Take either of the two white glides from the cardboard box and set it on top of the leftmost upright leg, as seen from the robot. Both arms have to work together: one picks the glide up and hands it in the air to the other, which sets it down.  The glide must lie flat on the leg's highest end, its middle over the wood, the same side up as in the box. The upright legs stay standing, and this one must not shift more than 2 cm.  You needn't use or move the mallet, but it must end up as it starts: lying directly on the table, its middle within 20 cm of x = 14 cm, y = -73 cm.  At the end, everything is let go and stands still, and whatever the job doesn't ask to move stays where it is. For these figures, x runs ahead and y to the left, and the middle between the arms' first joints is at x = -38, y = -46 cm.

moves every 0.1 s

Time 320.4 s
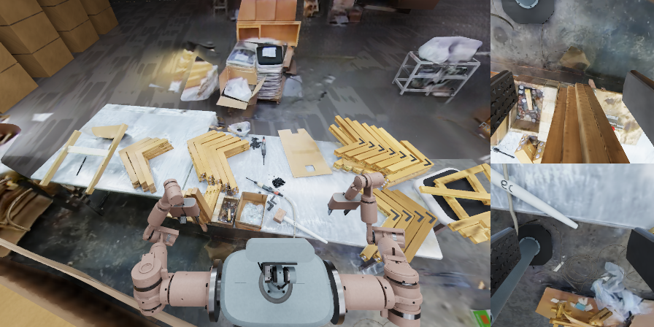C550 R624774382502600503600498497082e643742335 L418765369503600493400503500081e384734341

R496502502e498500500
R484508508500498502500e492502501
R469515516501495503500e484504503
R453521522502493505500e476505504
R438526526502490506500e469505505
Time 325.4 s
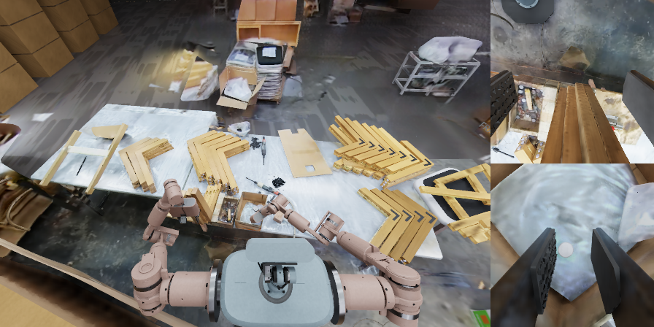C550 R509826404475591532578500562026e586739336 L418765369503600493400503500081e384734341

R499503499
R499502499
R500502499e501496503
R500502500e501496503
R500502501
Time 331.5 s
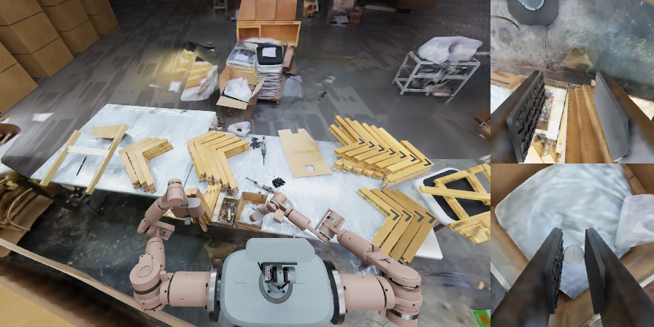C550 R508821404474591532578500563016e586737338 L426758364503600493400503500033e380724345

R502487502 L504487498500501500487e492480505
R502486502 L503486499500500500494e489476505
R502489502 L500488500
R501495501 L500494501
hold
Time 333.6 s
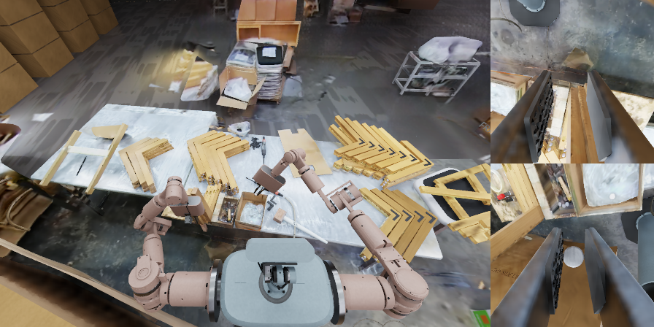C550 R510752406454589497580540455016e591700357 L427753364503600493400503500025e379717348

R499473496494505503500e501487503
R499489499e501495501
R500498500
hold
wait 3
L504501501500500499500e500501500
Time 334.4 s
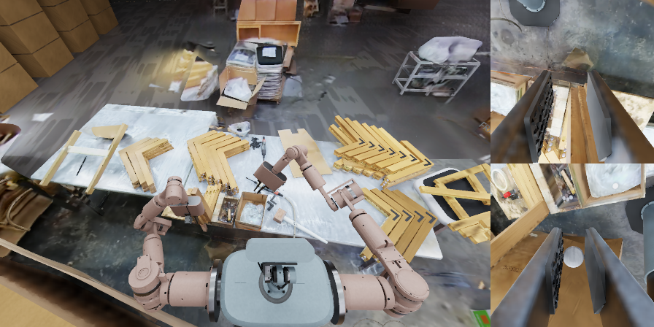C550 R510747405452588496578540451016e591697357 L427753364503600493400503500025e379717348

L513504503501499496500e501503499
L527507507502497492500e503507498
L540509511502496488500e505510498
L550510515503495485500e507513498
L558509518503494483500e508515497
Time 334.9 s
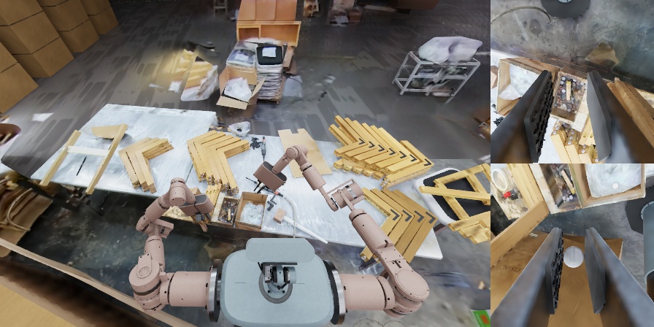C550 R510747405452588496578540451016e591697357 L446757369523597498403523494025e381722346

L562507520504494482500e509516496
L566503523505494480500e510518495
L566499525505494479500e510519494
L564494526505493478500e510519493
L561490526506493479500e510519492
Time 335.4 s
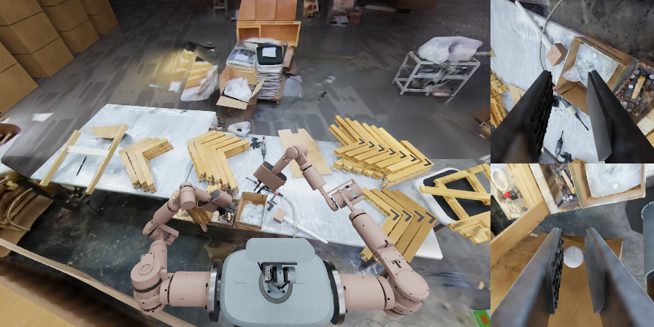C550 R510747405452588496578540451016e591697357 L480756382557581512420558487025e385730344

L555487525506494480500e510518492
L549485522506495481500e510517492
L542483519505495483500e509516492
L534483516505496485500e508514493
L526485513504497488500e506511494
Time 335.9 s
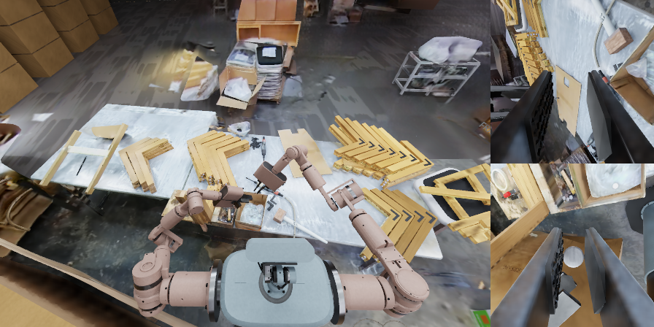C550 R510747405452588496578540451016e591697357 L502747392578558524443581488025e390738340

L518489509503498491500e504508495
L511493505502499495500e503505497
L504498501e501502498
hold
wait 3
L502500502
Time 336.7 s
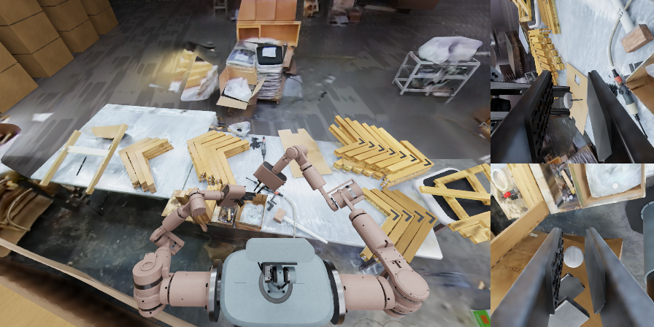C550 R510747405452588496578540451016e591697357 L506745394581553527448585489025e391740339

L504501503
L505501504
L504501503
L503501502
L502501502e507505499
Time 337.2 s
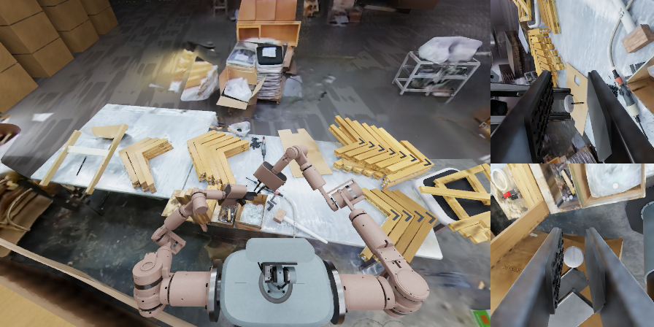C550 R510747405452588496578540451016e591697357 L508746395581553527448585489025e393740340

L502501503e507505499
L502501503
L501501503
L501501503
L501501502
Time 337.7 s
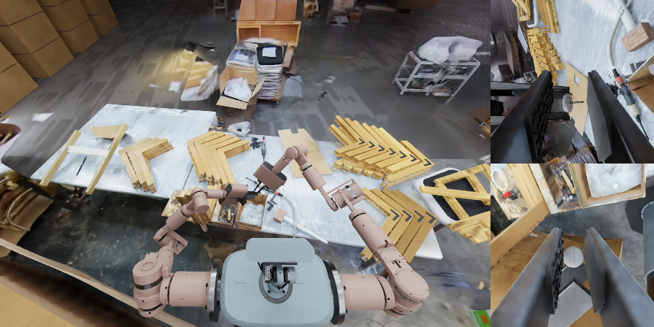C550 R510747405452588496578540451016e591697357 L509747397580553527448585489025e395741340

L501501502
L501500502
L501500502
L501501502e506505498
L501501502e506505498
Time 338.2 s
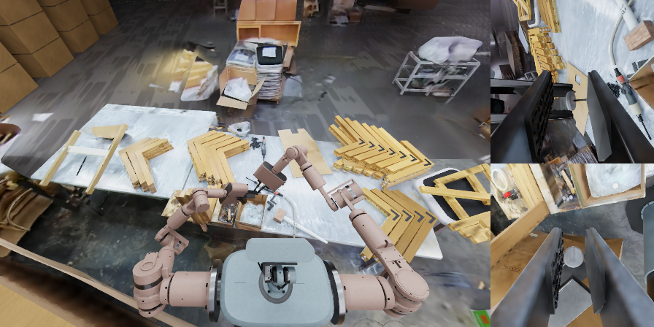C550 R510747405452588496578540451016e591697357 L509746398581553527448585489025e396741340

L502501501
L501501502
L501501502
L501500502
hold
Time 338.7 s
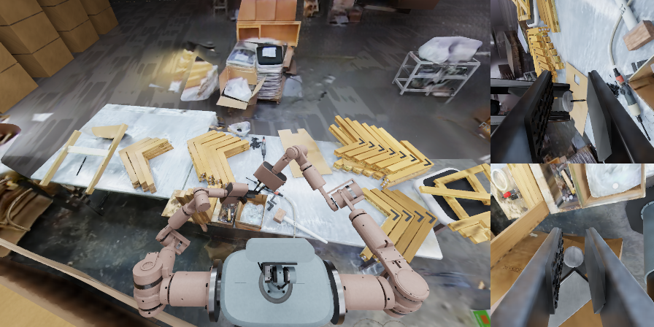C550 R510747405452588496578540451016e591697357 L510747399580553527448585488025e397742340

hold
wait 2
L500500500500500500495
L500500500500500500495
L500500500500500500495
L500500500500500500495
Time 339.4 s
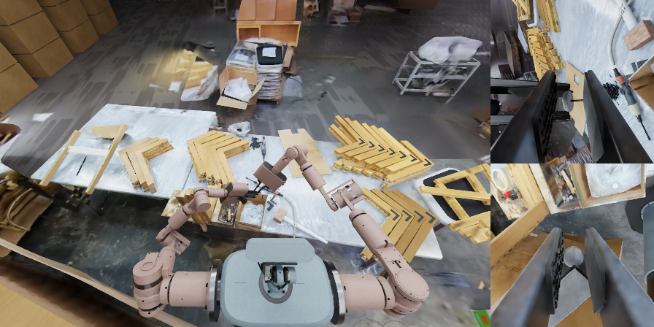C550 R510747405452588496578540451016e591697357 L510747399580553527448585489018e397742340

L500500500500500499495
L500500500500500500495
L500500500500500500495
L500501500500500500495
L500500500500500500495
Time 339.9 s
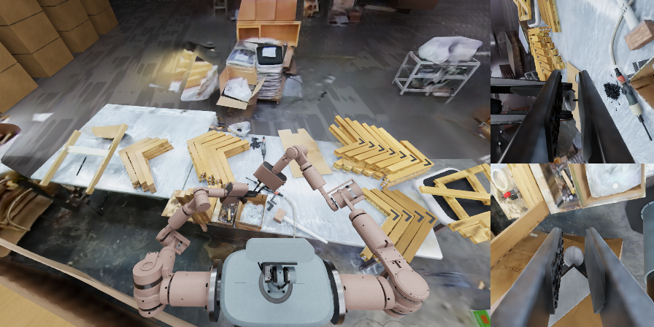C550 R510747405452588496578540451016e591697357 L510747399581553527448585489010e397742340

L500500500500500500495
L500500500500500500495
L500501500500500500495
hold
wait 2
L500500500500500500507
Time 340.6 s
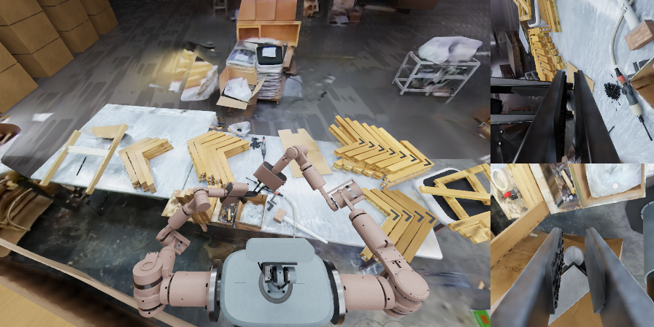C550 R510747405452588496578540451016e591697357 L510747399581552527448585489004e397742340

hold
hold
hold
R500500500500500500514
R500500500500500500511
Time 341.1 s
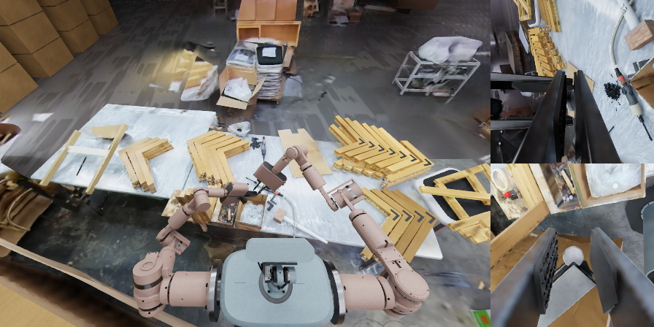C550 R510747405452588496578540451026e591696357 L510747399581552527448585489004e397742340

hold
hold
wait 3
R502501504 L499498496
R503501509 L497497493
R505499507500500500505 L496494493
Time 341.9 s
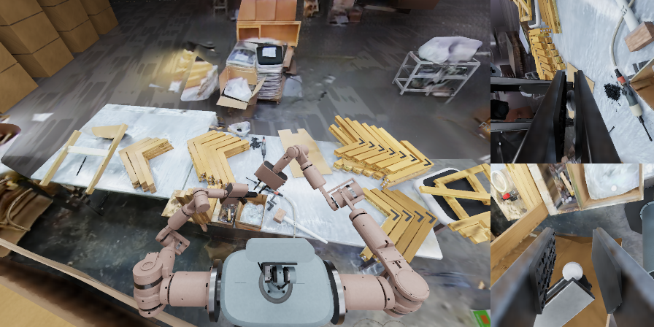C550 R511748407452588495578539451028e591695358 L510746397581552526448585489004e397742340

R506496504500500500505 L495492494
R507495503 L496492495
R506495503 L496492496
R504498502 L498495497
R503496500 L498493498e504502501
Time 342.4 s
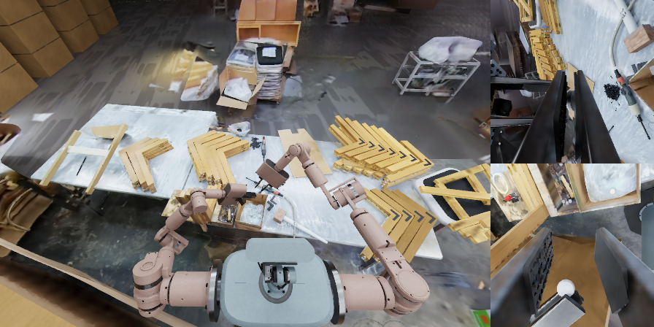C550 R513746408452588495578540451031e592694358 L507743395581553527448585489004e395741340

R504492499 L497489498e505500503
R504491499 L497485498
R504491499 L497485499
R504491499 L497485499
R503493499 L498488499
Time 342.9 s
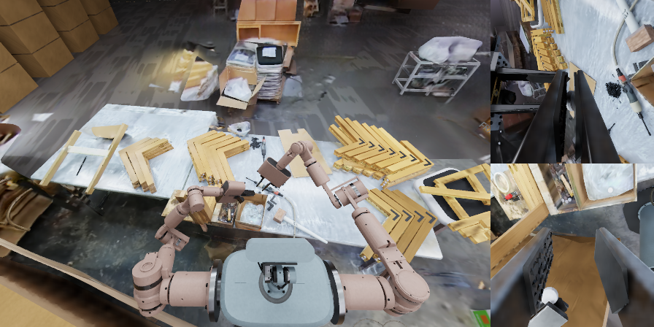C550 R515742407452588495578540451031e594693358 L506736394581553527448585489004e396739342

R501497500 L499494499
hold
hold
hold
L497499502500499500500e500500500
L489495508500497500500e498500500
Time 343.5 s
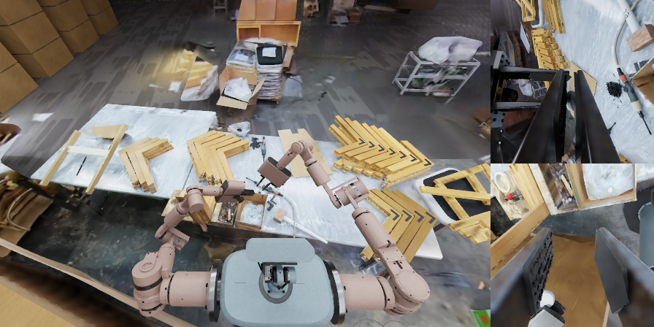C550 R515742407452588495578540451031e594693359 L505735395581553527449585488004e396738343

L478491515499496500500e496499499
L465488522499494499500e494499499
L454485525498492499500e492500498
L445483526497490499500e492500498
L438481525497490498500e491500497
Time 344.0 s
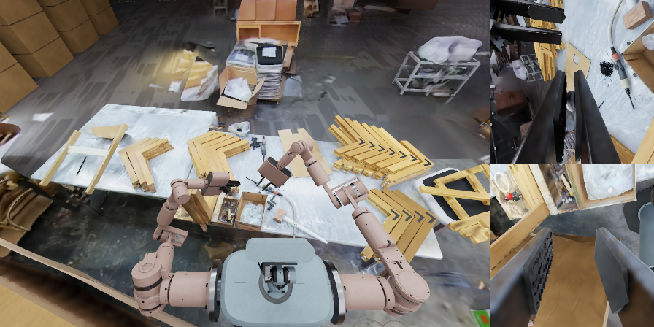C550 R515742407452588495578540451031e594693359 L483728406577553536452585478004e393738342

L432481521497490496500e490501496
L427482515496490495500e490501496
L426485508495491495500e490501496
L427487501495493493500e491500497
L430489494495494492500e492501497
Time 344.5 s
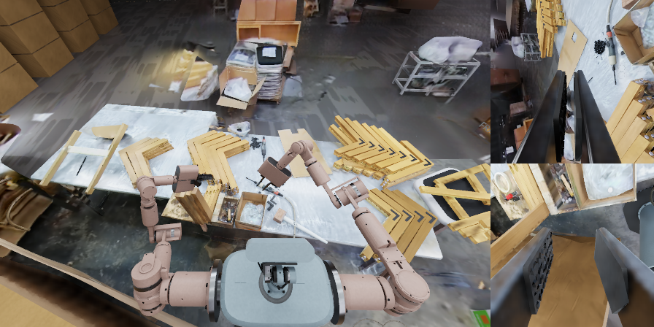C550 R515742407452588495578540451031e594693359 L446720412576549543464586465004e388739340

L434492488496495492500e493501497
L440494484497497491500e493501497
L447496480497498490500e494501497
L454498477498499491500e496501498
L461500477499500492500e497501499
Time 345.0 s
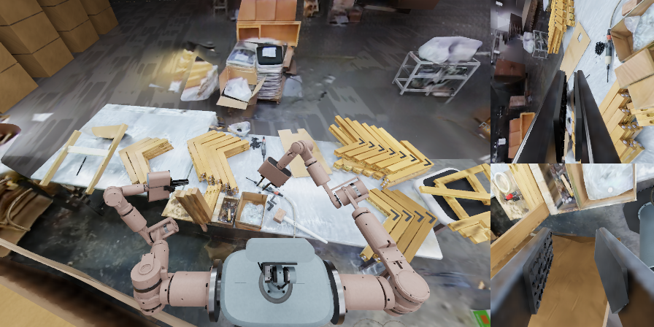C550 R515742407452588495578540451031e594693359 L420719404580541544478588458004e385740339

L468501478500501492500e497501499
L474501480501501493500e498501499
L481501483501501494500e499501499
L487501487501501495500e499501500
L493501492e500500500
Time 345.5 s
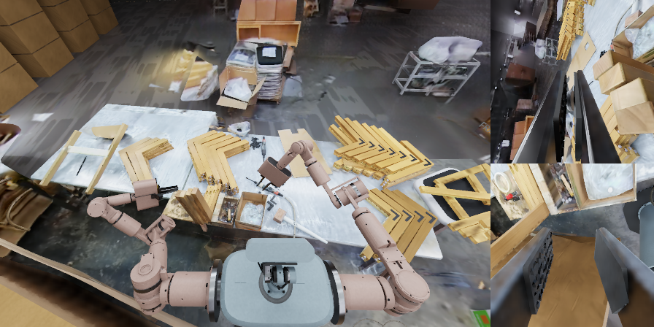C550 R515742407452588495578540451031e594693359 L408720394585531542488590459004e384740339

L497500497e499500500
hold
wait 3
L498506502
L497511502
L497512502
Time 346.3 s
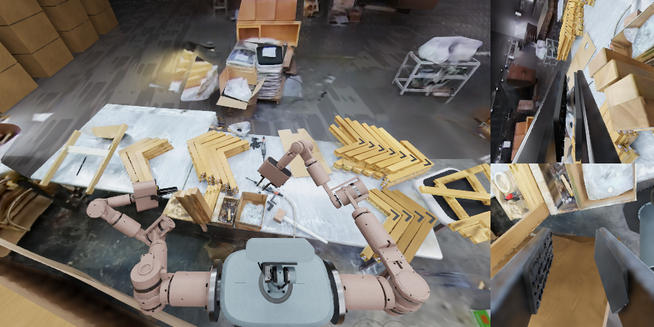C550 R515742407452588495578540451031e594693359 L407722394586530542488591460004e384741338

L497511502e493509486
L498506501e491508486
L498508500
L498509501500499500500
L499508501
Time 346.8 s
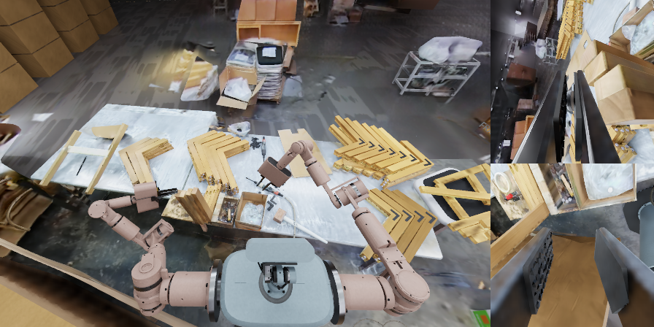C550 R515742407452588495578540451031e594693359 L405726395585530542488591460004e382744333

L499508501
L499507501
L499506500
L499505500
L499505501
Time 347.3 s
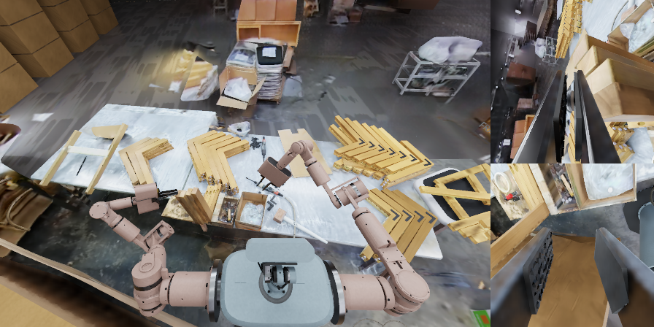C550 R515742407452588495578540451031e594693359 L405729395585530543488591460004e382745332

L500505501e497503494
L500504500e497503494
L500504500
L499503500
L500503500
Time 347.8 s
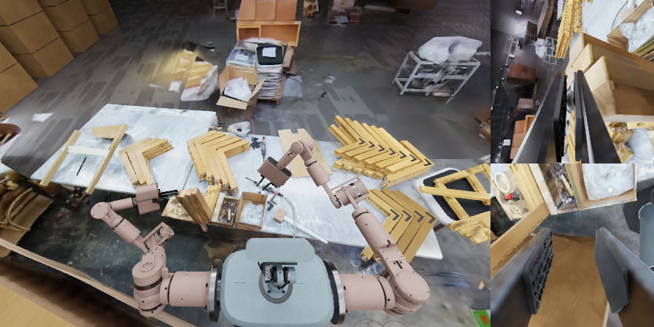C550 R515742407452588495578540451031e594693359 L405731395585530543488591460004e382746330

L500503500
L500503500
L500502500
L500502500
L500503500
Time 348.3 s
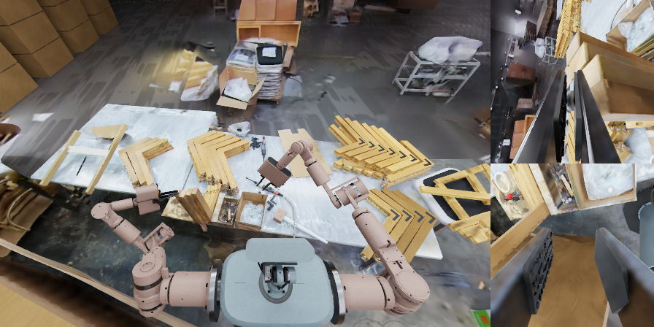C550 R515742407452588495578540451031e594693359 L405732395585530543488591460004e382747330

L500503500
L500503500
L500502500
L500502500
L500503500
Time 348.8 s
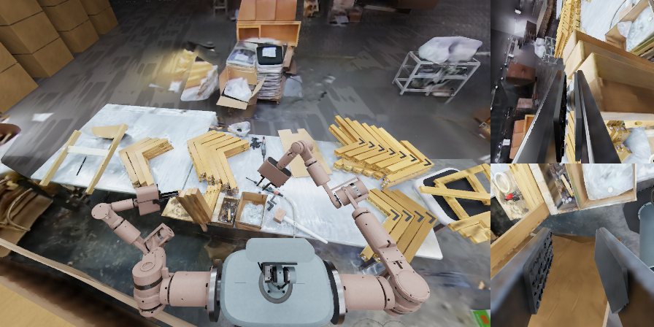C550 R515742407452588495578540451031e594693359 L404733395585530543488591460004e382747329

L500502501
hold
hold
hold
hold
L500500500500500500514
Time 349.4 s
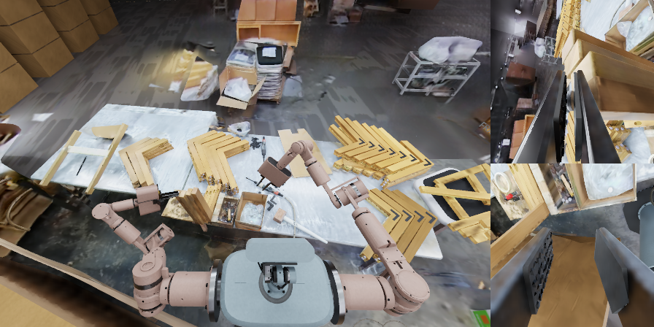C550 R515742407452588495578540451031e594693359 L404734395585530543488591460008e382748329

L500500500500500500506
hold
hold
hold
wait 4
L500498497
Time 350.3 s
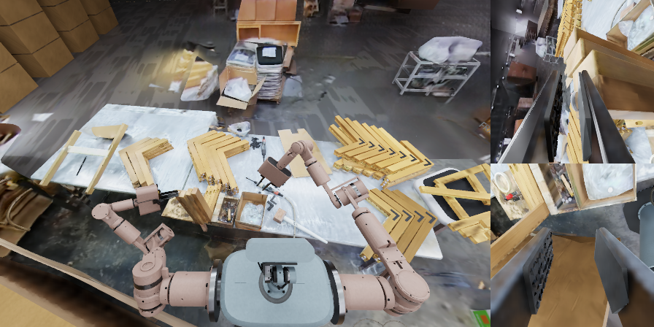C550 R515742407452588495578540451031e594693359 L404733395585530543489591460011e382748329

L499497494
L497495491
L497494489
L497492489500499500509
L497490489500499500509
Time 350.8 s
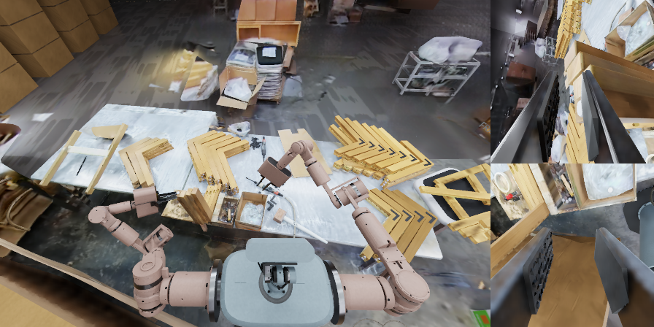C550 R515742407452588495578540451031e594693359 L404731391585530543489591459016e381748328

L496490489
L497491491
L498490494500500500511
L498488495500500500511e489496495
L498486494e487496493
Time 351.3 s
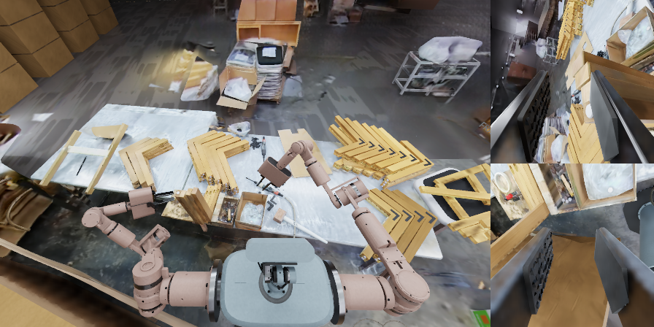C550 R515742407452588495578540451031e594693359 L402725386585530543489591459029e378746327

L497487494
L498492496
L499491497501500501506
L499488497500500500506
L499487498
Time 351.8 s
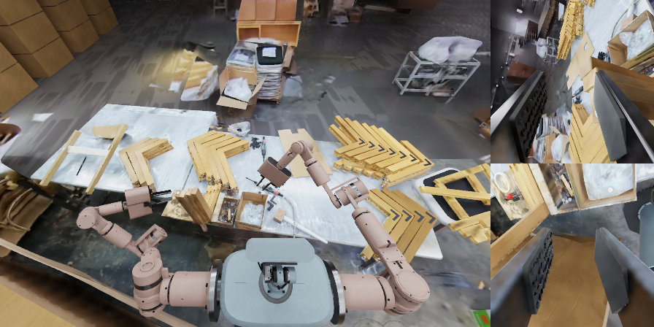C550 R515742407452588495578540451031e594693359 L402720385585530543489590459035e375744327

L499492499
L499497499e495499496
Le496500495
hold
hold
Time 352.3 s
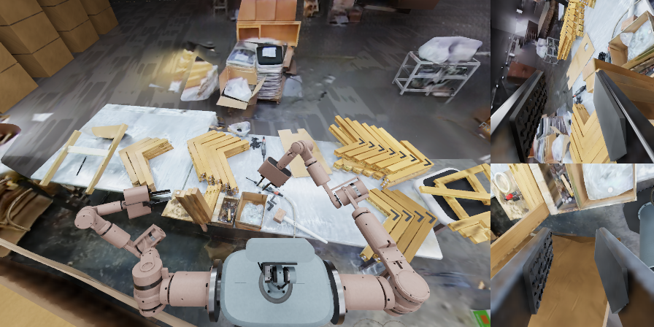C550 R515742407452588495578540451031e594693359 L402718384585530543489590459035e373743327

hold
hold
hold
hold
hold
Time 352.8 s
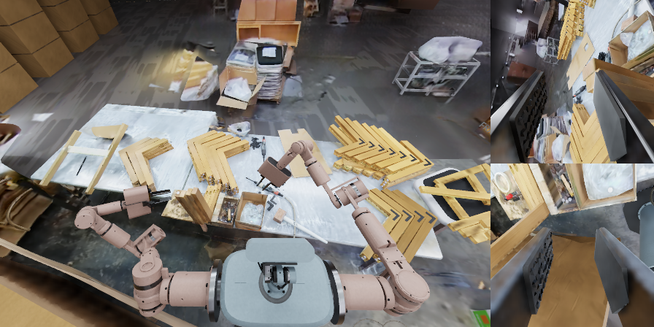C550 R515742407452588495578540451031e594693359 L402718384585530543489590459035e373743327

hold
hold
hold
hold
hold
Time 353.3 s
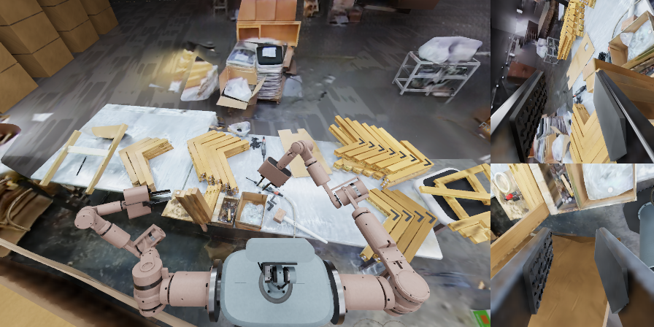C550 R515742407452588495578540451031e594693359 L401718384585530543489591459035e373743327

done
